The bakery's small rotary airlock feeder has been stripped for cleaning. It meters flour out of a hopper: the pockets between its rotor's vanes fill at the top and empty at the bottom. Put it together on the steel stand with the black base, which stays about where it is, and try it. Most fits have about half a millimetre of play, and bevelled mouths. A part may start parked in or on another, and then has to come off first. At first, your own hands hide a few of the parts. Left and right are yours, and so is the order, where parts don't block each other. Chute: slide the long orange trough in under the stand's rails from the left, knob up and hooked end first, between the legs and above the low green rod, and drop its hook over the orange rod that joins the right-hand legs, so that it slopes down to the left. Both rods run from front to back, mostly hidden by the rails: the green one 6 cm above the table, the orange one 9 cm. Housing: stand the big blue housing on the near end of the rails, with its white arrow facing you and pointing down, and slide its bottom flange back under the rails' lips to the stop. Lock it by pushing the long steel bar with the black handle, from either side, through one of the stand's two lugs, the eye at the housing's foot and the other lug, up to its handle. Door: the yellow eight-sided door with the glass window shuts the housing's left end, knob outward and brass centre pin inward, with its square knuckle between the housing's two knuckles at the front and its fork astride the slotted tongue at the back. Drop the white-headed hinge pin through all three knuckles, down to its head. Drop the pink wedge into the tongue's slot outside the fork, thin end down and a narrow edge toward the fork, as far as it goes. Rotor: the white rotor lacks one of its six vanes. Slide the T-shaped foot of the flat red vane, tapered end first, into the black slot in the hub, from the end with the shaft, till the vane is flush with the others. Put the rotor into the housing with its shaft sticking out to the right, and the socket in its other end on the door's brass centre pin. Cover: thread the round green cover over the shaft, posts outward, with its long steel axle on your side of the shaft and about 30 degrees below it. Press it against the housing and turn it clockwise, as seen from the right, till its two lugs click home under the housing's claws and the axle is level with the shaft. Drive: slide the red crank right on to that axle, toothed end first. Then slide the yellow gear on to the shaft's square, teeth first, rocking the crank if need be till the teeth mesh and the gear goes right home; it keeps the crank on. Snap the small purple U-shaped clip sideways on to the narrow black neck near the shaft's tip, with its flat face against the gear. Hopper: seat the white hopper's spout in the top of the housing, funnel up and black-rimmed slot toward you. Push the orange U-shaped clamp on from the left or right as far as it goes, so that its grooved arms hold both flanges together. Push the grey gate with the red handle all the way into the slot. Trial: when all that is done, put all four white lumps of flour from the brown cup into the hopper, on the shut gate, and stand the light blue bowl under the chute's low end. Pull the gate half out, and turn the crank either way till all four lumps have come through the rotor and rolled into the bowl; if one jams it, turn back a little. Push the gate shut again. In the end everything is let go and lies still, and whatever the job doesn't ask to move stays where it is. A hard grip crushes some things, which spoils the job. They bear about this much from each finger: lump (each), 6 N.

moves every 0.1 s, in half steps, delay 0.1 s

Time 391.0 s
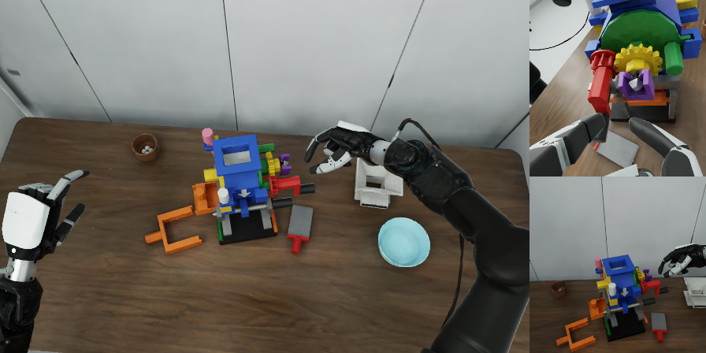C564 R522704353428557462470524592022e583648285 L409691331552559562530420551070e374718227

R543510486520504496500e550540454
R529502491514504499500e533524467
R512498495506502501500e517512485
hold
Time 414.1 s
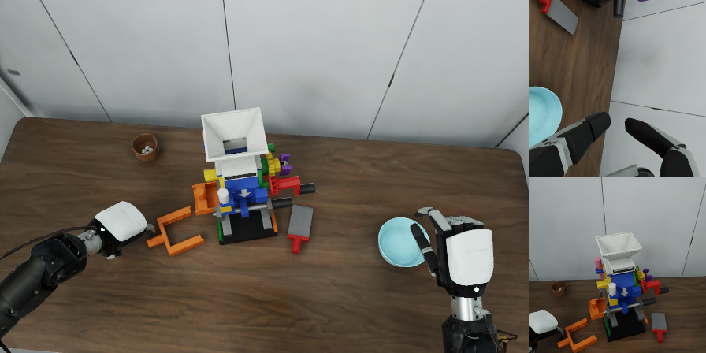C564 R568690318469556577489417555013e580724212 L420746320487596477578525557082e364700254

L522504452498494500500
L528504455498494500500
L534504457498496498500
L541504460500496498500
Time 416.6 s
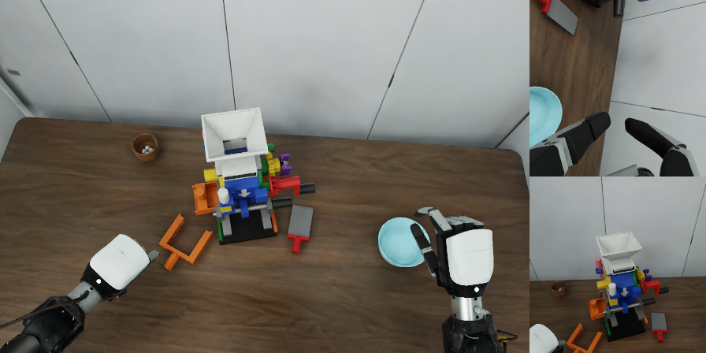C564 R568690318469556577489417555013e580724212 L430732306497599514582494557041e365708230

L502494496530512495500
L504496496530514495500
L505498492528516498500
L505498490528516498500
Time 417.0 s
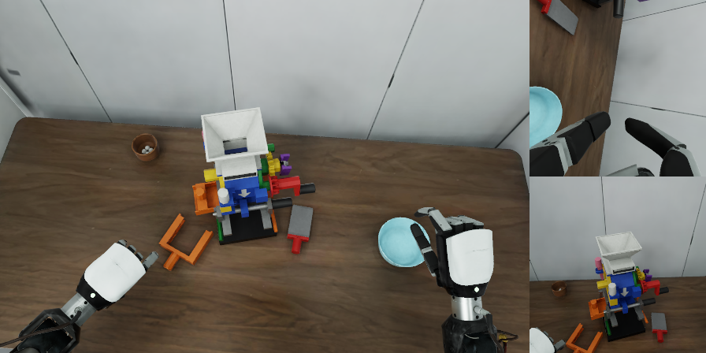C564 R568690318469556577489417555013e580724212 L431728306503593537586478546041e365708220

L507500487528518500500
L509504483526520500500
L508510481524522502500e491486489
L508512479524522504500e488484497
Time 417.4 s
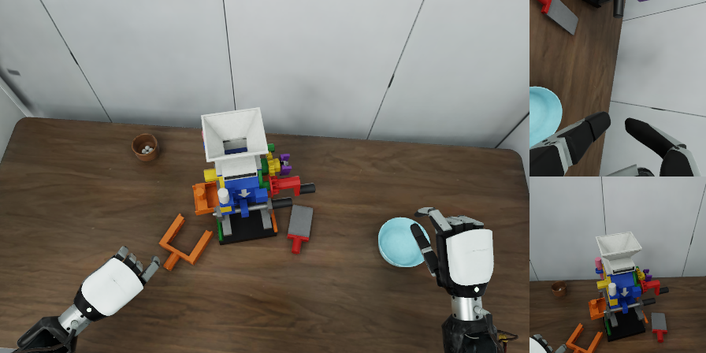C564 R568690318469556577489417555013e580724212 L433726305511582556591469528041e366707215

L508518477523524506500
L510520477523524506500
L508526479521524508500
L508528481521526508500
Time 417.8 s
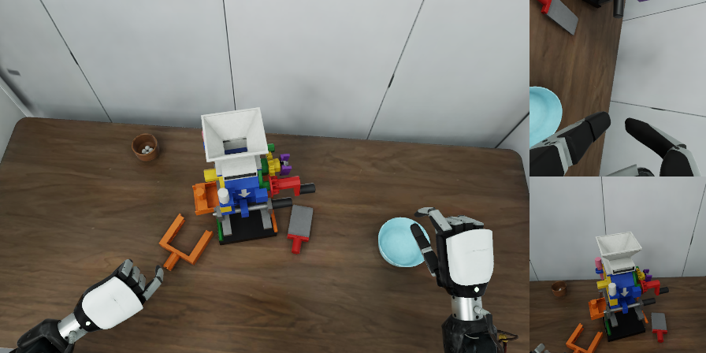C564 R568690318469556577489417555013e580724212 L435727301519571568595469506041e364706215

L509532485521526510500
L509532491521526512500
L508536497519526514500e499506538
L506538503519526514500
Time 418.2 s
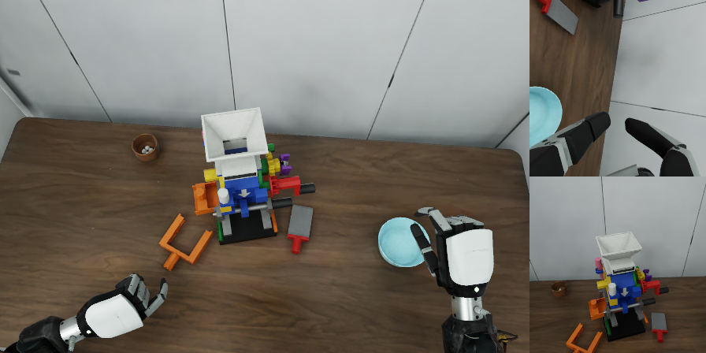C564 R568690318469556577489417555013e580724212 L437733297527562574596478484041e365707219

L505542514519524516500
L506540522519522516500
L504528520513514511500
L506518522509510507500e498496544
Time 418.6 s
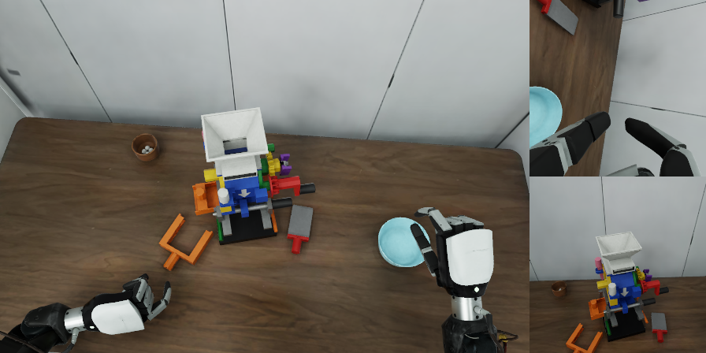C564 R568690318469556577489417555013e580724212 L437740299532555577594491467041e365708227

L506518520507508509500e496492543
L506516518507508509500
L501512516507506507500
L503512512504506506500
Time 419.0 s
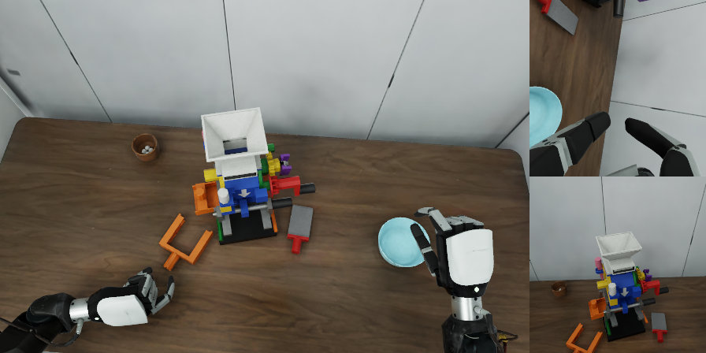C564 R568690318469556577489417555013e580724212 L438743303533553579593498463041e365708233

L503512512504506506500
L505512512504506506500e499492530
L505512512504506506500e497492530
L504510506502504504500
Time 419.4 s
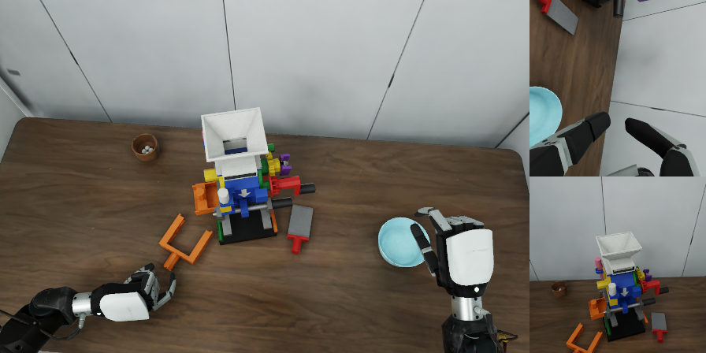C564 R568690318469556577489417555013e580724212 L438744305534551579592502460041e366708237

L500506504
L502504498
L502504498
L502504498
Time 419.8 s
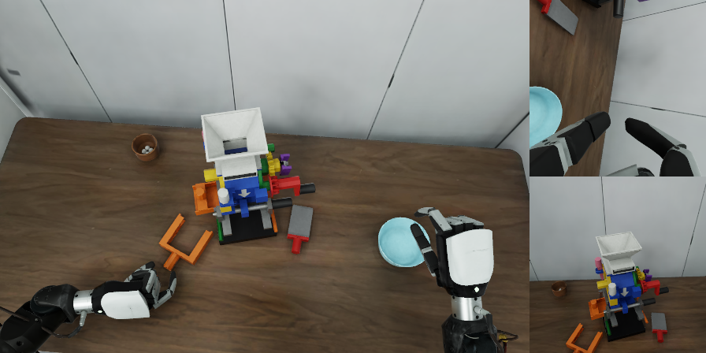C564 R568690318469556577489417555013e580724212 L438745306533551579591503459041e366708239

L502504496
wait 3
L505508512
L512516521
L514520527
L516520527
L512514523
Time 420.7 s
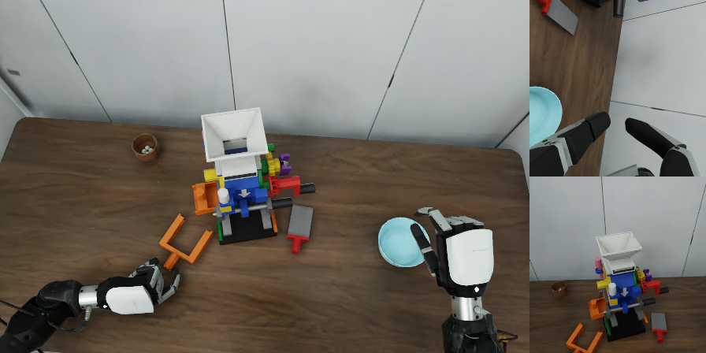C564 R568690318469556577489417555013e580724212 L440748310533551579591503460041e368710242

L509508517e506500526
L507508513e504496524
L507510513
L503504512500500502463
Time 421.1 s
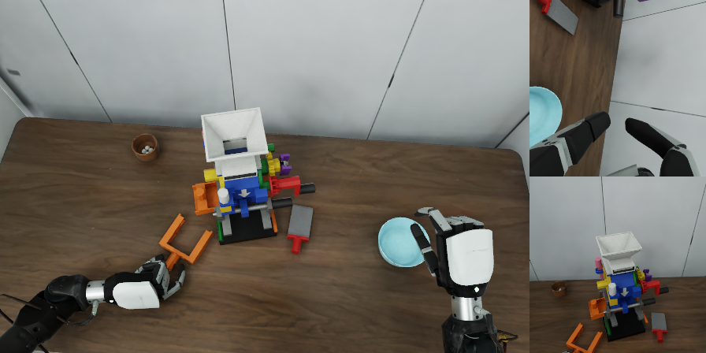C564 R568690318469556577489417555013e580724212 L441751312534551579591504459041e370711246

L503500506500500500463
L500502502500500500487
L500502502500500500486
L500504500498500500486
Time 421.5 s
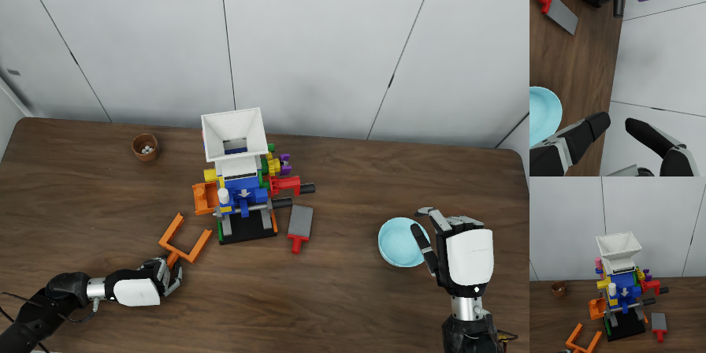C564 R568690318469556577489417555013e580724212 L442751314534550579591504459020e370711247

L500482500
L500462500
L500446498
L498442500
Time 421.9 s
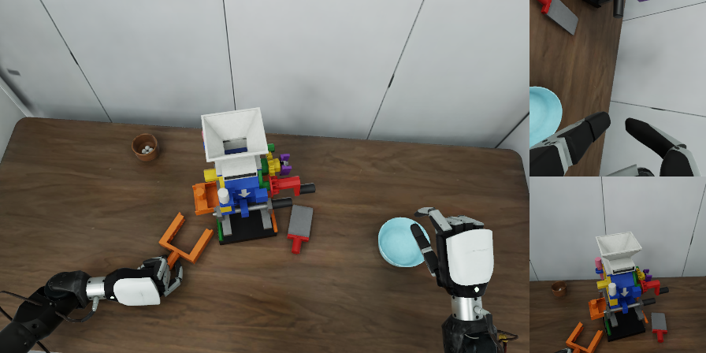C564 R568690318469556577489417555013e580724212 L442747313534552579591503458020e369709247

L498462500
L500484500
hold
hold
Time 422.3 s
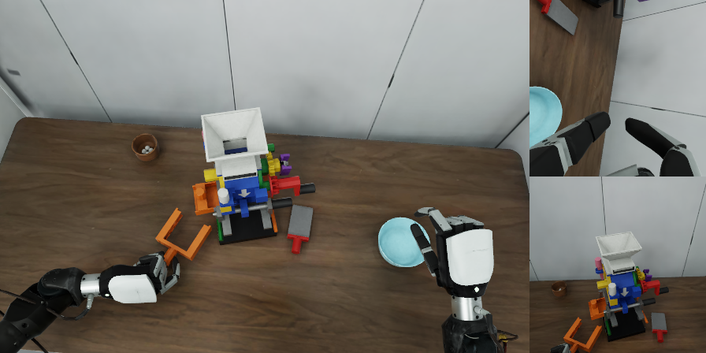C564 R568690318469556577489417555013e580724212 L442741313534551579591504458020e366706247

hold
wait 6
L500482478493496489490
L502462454486492477490
L500456452482492471490
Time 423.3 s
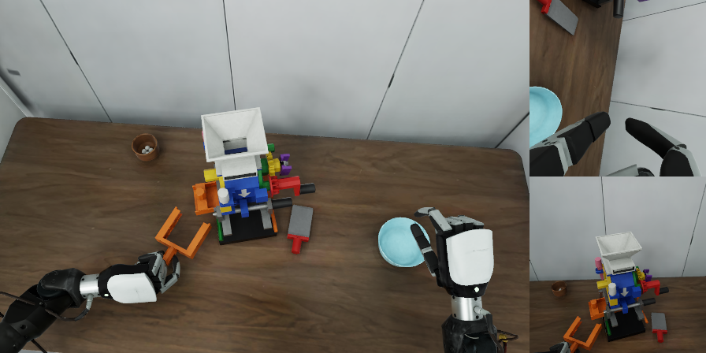C564 R568690318469556577489417555014e580724212 L443738312535551578592497460020e365706245

L497456462480492472490
L494454478480490472490
L493452487482490471490
L493452491482490471490
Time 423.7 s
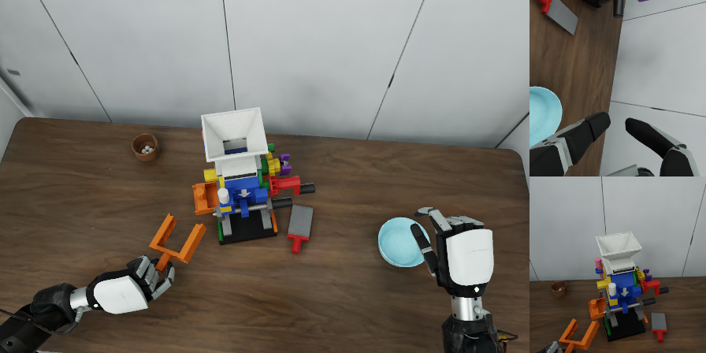C564 R568690318469556577489417555014e580724212 L442728307542554573591472469020e363705237

L493454493480490472490
L492452497480490472490
L492454501482490471490
L490456503482490471490
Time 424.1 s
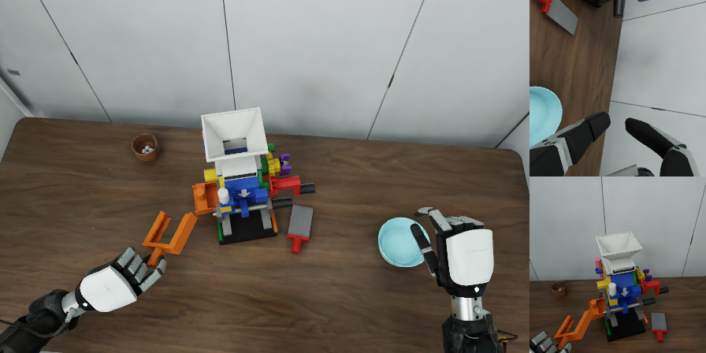C564 R568690318469556577489417555014e580724212 L441718307548554569584449482020e362704233

L490458505480492472490
L490458505480492472490
L491460507480492472490
L489462507480494472490
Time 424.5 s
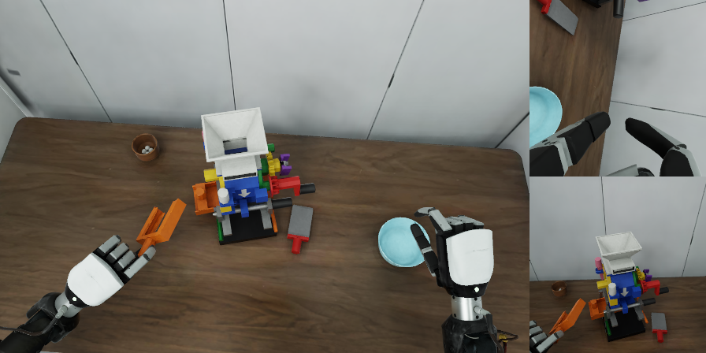C564 R568690318469556577489417555014e580724212 L438709309554554565572430497020e362704230

L489464507482496471490
L489466509480496472490
L489468509480496472490
L489470509480496472490
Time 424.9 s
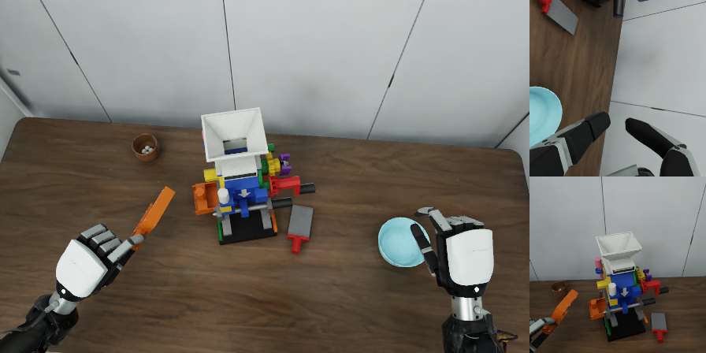C564 R568690318469556577489417555014e580724212 L435701311563551559555417512020e362704229

L489472509480496472490
L489474511478498472490
L489476511478498472490
L491478511480498474490
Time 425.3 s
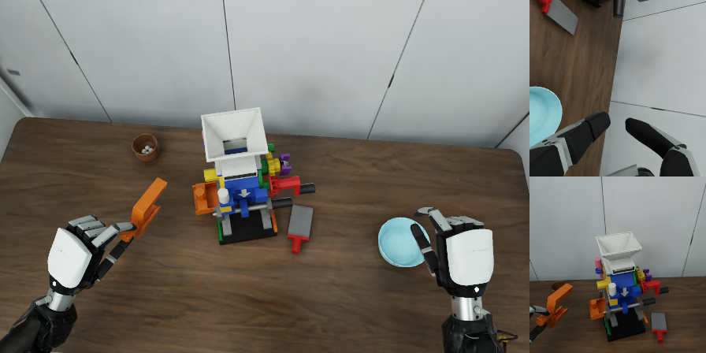C564 R568690318469556577489417555014e580724212 L433696314573545552536411528020e362704228

L491480511480500472490
L491482513478500472490
L493484513478502474490
L495486512478502474490e510512497
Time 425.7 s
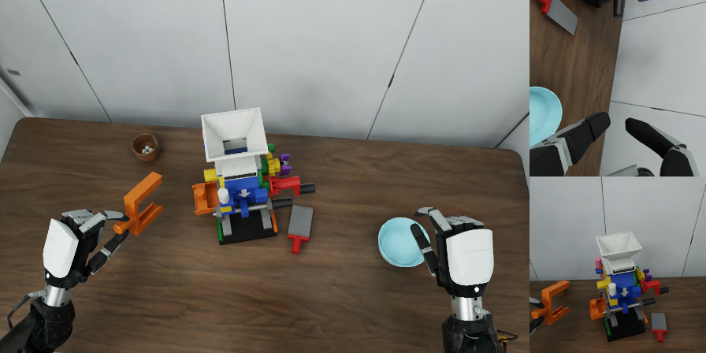C564 R568690318469556577489417555014e580724212 L431693316581538544517412544020e362704228

L495486512478502474490e510514499
L495486512480502472490
L497490514480504472490
L499494516478506474490
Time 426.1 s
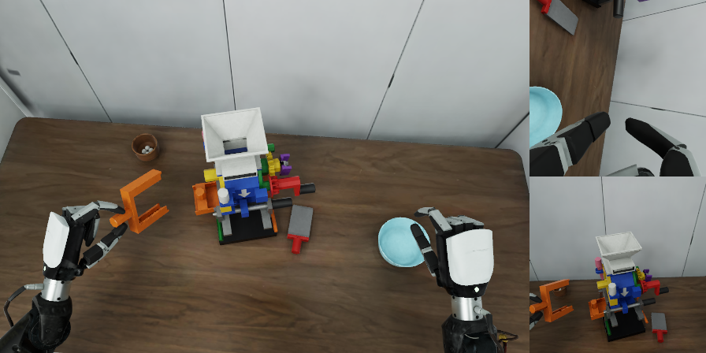C564 R568690318469556577489417555014e580724212 L429691319589527536500419559020e363706228

L501492516478506474490
L503492516480506476490
L504494518480506476490
L506496520478508474490
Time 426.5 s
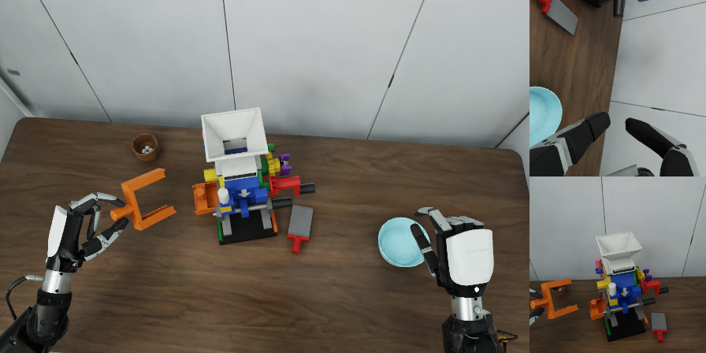C564 R568690318469556577489417555014e580724212 L429691322595514529488432573020e364706230

L508496519478508474490
L508496521480510476490
L510498525480510476490
L508498527480510474490
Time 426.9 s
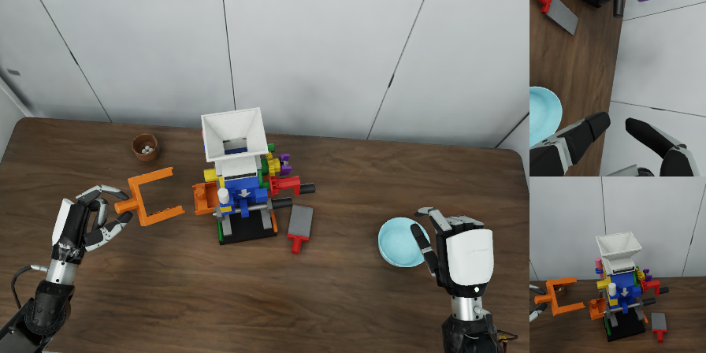C564 R568690318469556577489417555014e580724212 L431691325598499521482449584020e365707234

L511498529480510474490
L511496531480510476490
L513496535482510475490
L513494537482510473490
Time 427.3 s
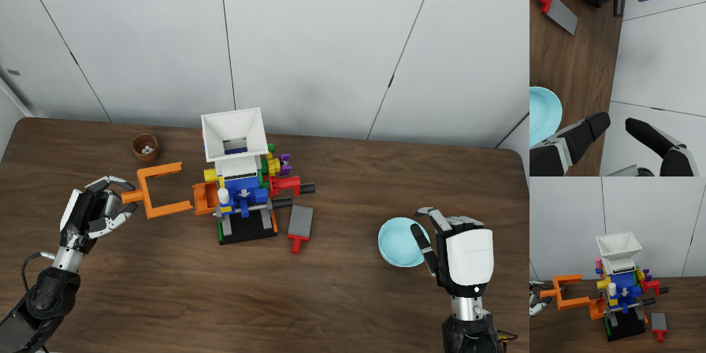C564 R568690318469556577489417555014e580724212 L433691330597482514480468593020e366709239

L513494539482512471490
L513490539484512475490
L513488537486510479490e504490542
L511488529491506485490e501486536
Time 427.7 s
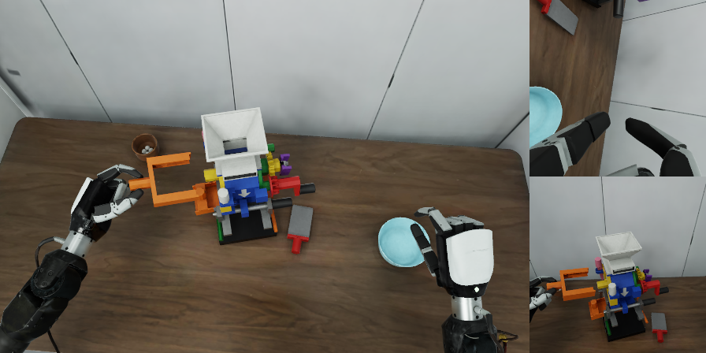C564 R568690318469556577489417555014e580724212 L436690337593464510483485597020e369710246

L510492523493506489490
L508492519495506490490
L506492518495504490490
L505494516495504490490
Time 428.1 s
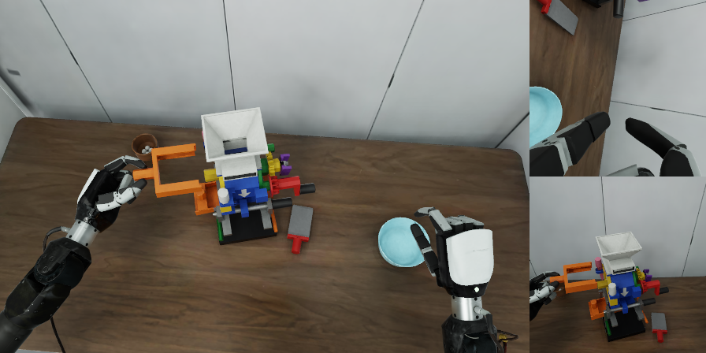C564 R568690318469556577489417555014e580724212 L437688341590456509487492599020e370709251

L507496515495504490490e500490520
L507496515495504492490e498488522
L507498511
L503496506
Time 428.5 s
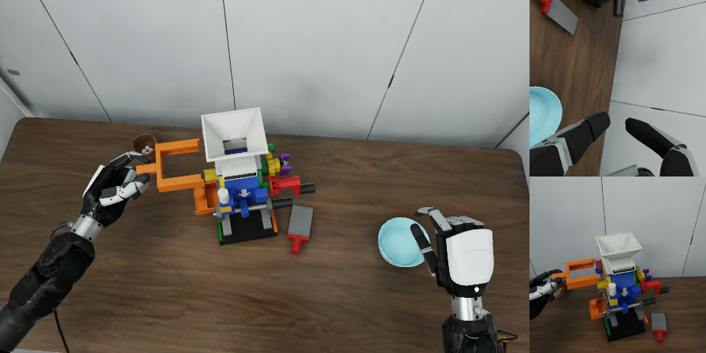C564 R568690318469556577489417555014e580724212 L439688343587451508489497599020e370708254

hold
hold
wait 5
L504498500502498498490
L508496499504498496490
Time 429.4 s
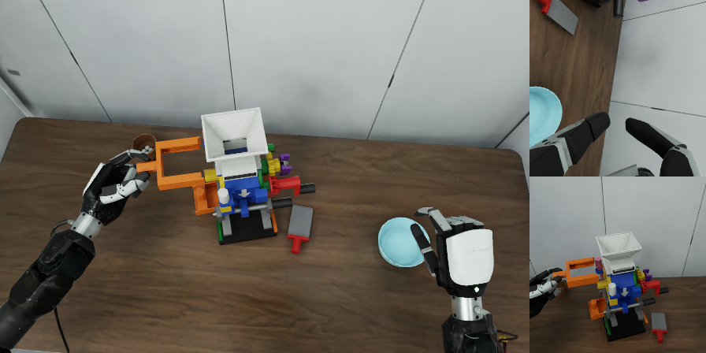C564 R568690318469556577489417555014e580724212 L439687344587451508489496599020e370708255

L514496499
L518500500
L518500500
L514498499
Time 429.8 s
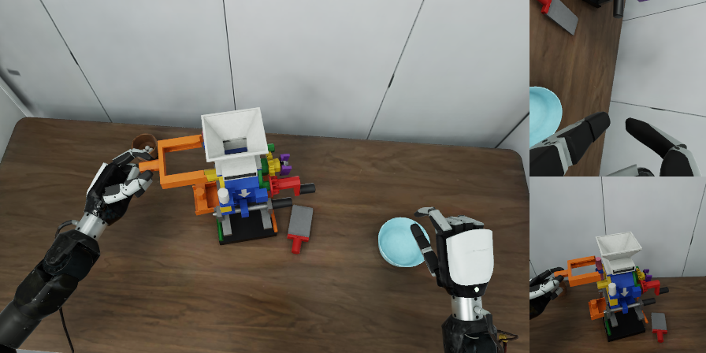C564 R568690318469556577489417555014e580724212 L441687344586449508488496599020e372709255

L508500497
L506500497
L504502498
L504502498
L504502498
hold
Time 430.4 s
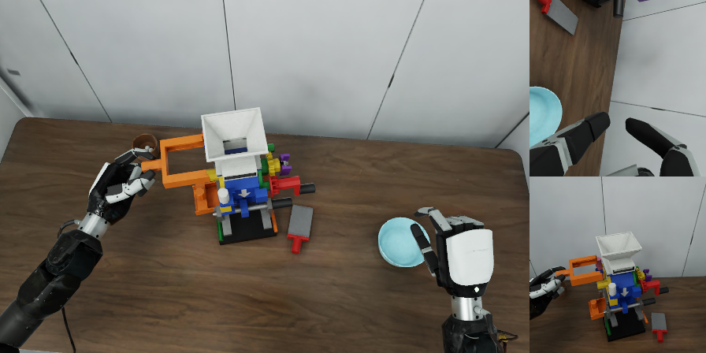C564 R568690318469556577489417555014e580724212 L442686344585449508488495599020e373710256

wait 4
L502502500
L504502500
L510500499
L512500501
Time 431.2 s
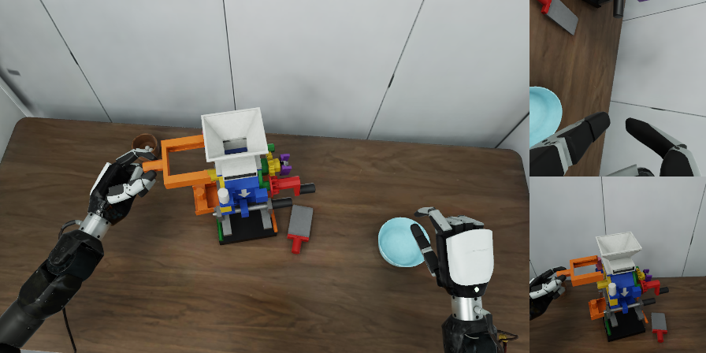C564 R568690318469556577489417555014e580723212 L442687344586449508488495599020e373710256

L514498501
L514496503
L514496503e501494514
L516496503e501494514
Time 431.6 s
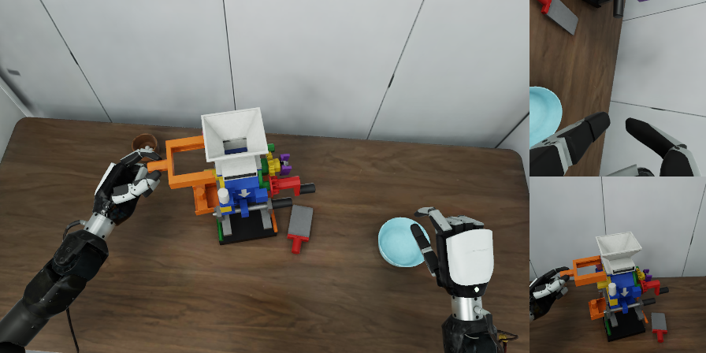C564 R568690318469556577489417555014e580723212 L445687344586449508488496599020e374711257

L514496503
L512494503
L512494503
L514496503
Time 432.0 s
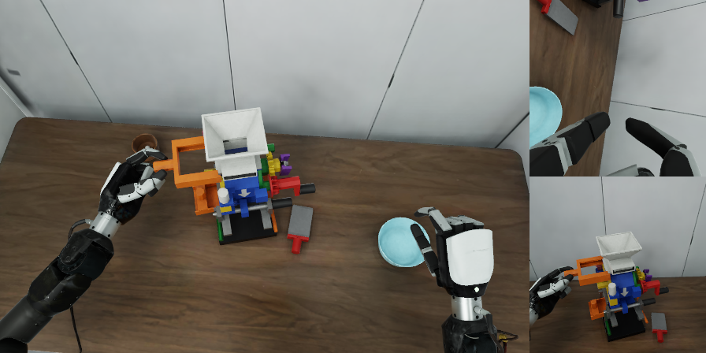C564 R568690318469556577489417555014e580723212 L447687345586449508488496599020e375710259

L510496501
L504496500
hold
hold
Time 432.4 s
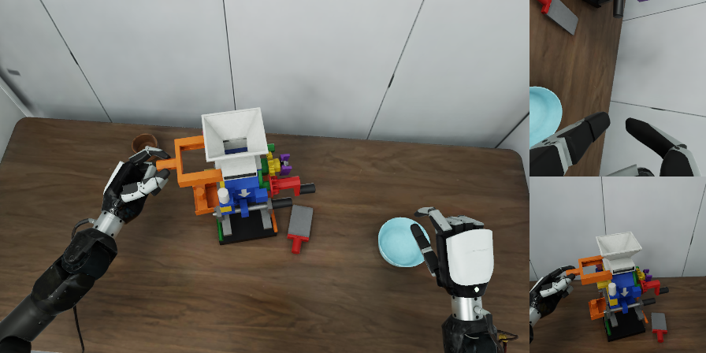C564 R568690318469556577489417555014e580723212 L448687345586449508488495599020e376711260

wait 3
L508498499
L514500501
L520500502
L522500502
L520500502
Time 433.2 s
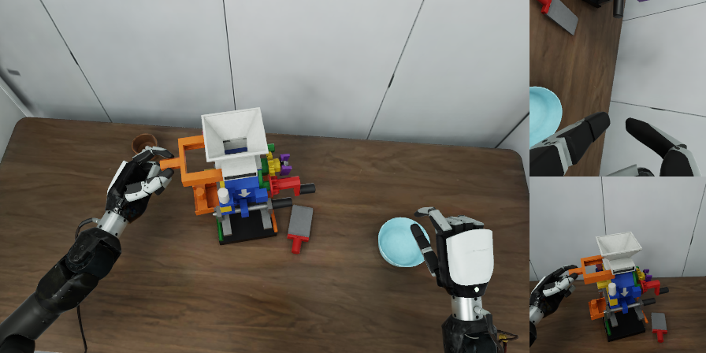C564 R568690318469556577489417555014e580723212 L451687345586449508487495599020e378712261

L512500501
L512500501e501494510
L514500503e503494512
L518500502
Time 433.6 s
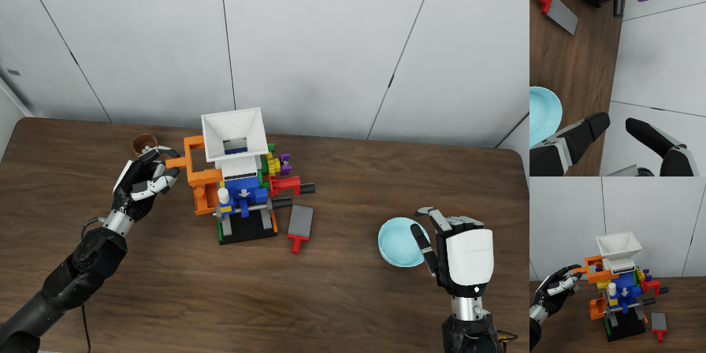C564 R568690318469556577489417555014e580723212 L453687346586449508487495599020e379712263

L514500501
L508500501
L504502500
hold
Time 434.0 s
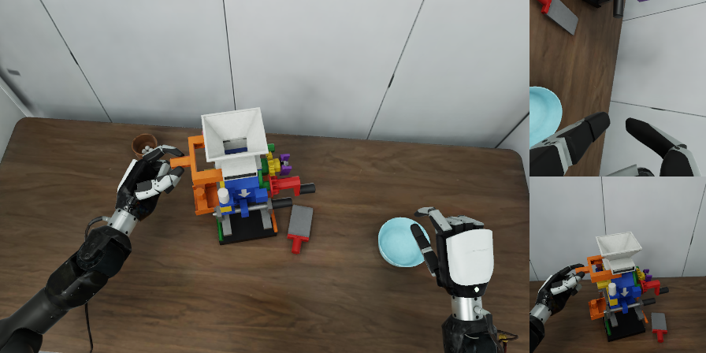C564 R568690318469556577489417555014e580723212 L455687346586449508488495599020e380712264

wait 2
L516502503
L528500504
L533500505
L529500506
L522500504
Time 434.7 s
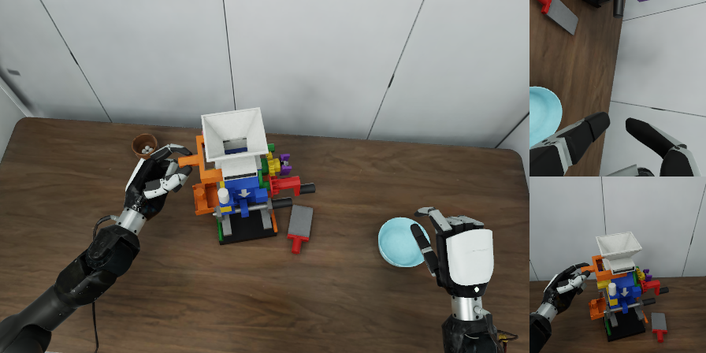C564 R568690318469556577489417555014e580723212 L460687347586449508487495599020e383713266

L516500503
L512500501
L512500501e501494512
L510500501e501492512
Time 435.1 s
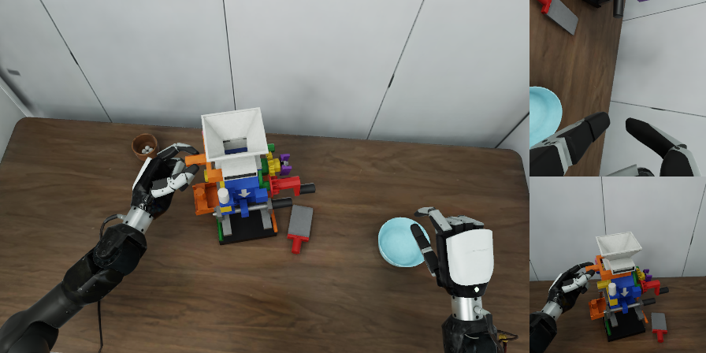C564 R568690318469556577489417555014e580723212 L463687347586449508487495599020e386714268

L512500501
L510500501
L510502501
L510502501
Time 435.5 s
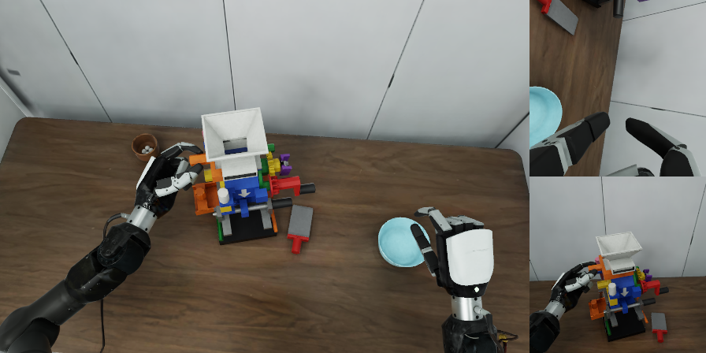C564 R568690318469556577489417555014e580723212 L464687348586449508488495599020e386713269

L510502501
L508502499
L508500499
L508500499
L508500499
L508502499
L508502499
L508500499
L508500499
L508502499
L508502499
L508502499
L508500499
L508500501498500500509
L510502501
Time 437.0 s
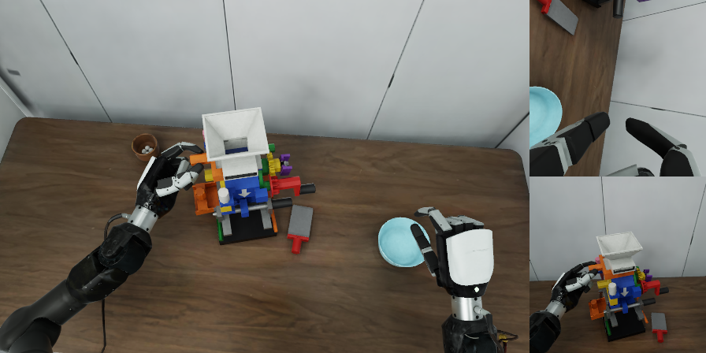C564 R568690318469556577489417555014e580723212 L465686348586449509487495599020e387714270

L512502501
L514500501
L514500499500502500521
L514500499500504500521
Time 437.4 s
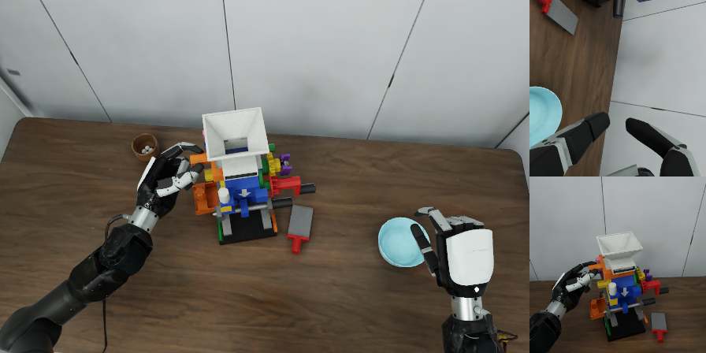C564 R568690318469556577489417555014e580723212 L465686348585449510486495599021e387714270

L512500499500504500508
L500504504
L498506504
L496506504
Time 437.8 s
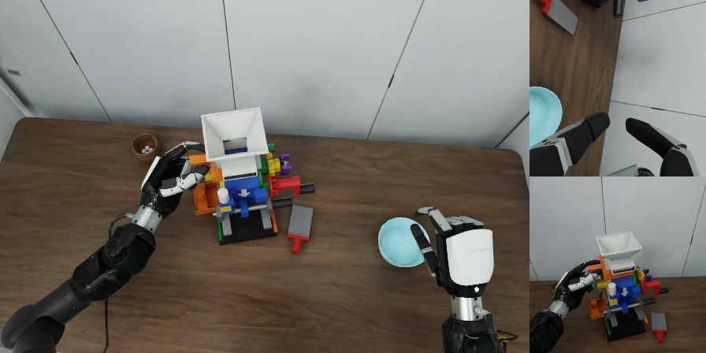C564 R568690318469556577489417555014e580723212 L467686347585448507488495599027e388714270

L480514502
L468520499
L464520499
L470516503
